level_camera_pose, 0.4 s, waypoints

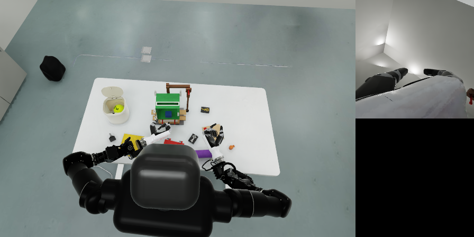R 211 978 475, 48 -22 85, -77 35 53, 27, tips -25 135 201, -32 179 214, -39 127 163, -60 130 156, -82 134 150. L -90 1013 515, 3 25 97, 95 29 -10, 55, tips 27 104 189, 28 193 198, 37 127 148, 58 132 141, 79 136 135. Camera 1099, -1 88 47, 100 1 0
R553744369548478585423535553027t500500500i500500500m500500500r500500500l500500500 L478753379503525597595529490055t500500500i500500500m500500500r500500500l500500500

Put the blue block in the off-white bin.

R555745366551476583425534556031i500499500 L484755380500548588600502499054
